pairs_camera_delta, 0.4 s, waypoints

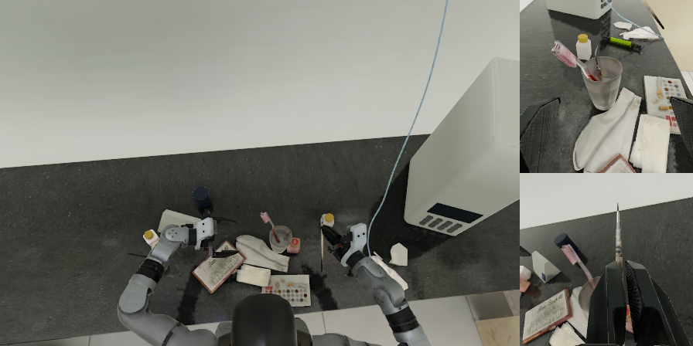R 178 153 891, -54 -57 62, 81 -15 56, 4. L -72 182 924, 94 6 33, 12 86 -49, 82. Camera 1084, 1 -48 -88

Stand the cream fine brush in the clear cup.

R: position x=-121 y=-63 z=+9 rotation rx=+28.4 ry=+2.0 rz=-4.6 grip=-4 | L: position x=+0 y=+0 z=+0 grip=+1
